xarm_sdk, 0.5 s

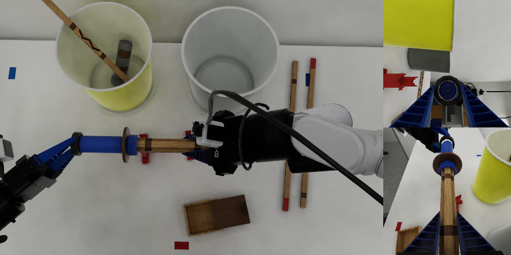R 347 -5 214, 1 82 -57, 100 -1 0, 28. L 350 226 213, 70 -71 1, 1 2 100, 48. Camera 183 -17 1034, 24 0 -97, 1 -100 0
right.set_servo_cartesian([346.9, -4.8, 213.5, -179.8, -55.2, 89.5])
right.set_gripper_position(230)
left.set_servo_cartesian([349.7, 226.0, 213.0, 89.7, 1.0, 44.5])
left.set_gripper_position(392)

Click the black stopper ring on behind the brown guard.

right.set_servo_cartesian([346.6, -4.6, 213.5, -179.9, -55.3, 89.5])
right.set_gripper_position(97)
left.set_servo_cartesian([350.0, 217.5, 213.3, 89.6, 1.0, 44.3])
left.set_gripper_position(291)
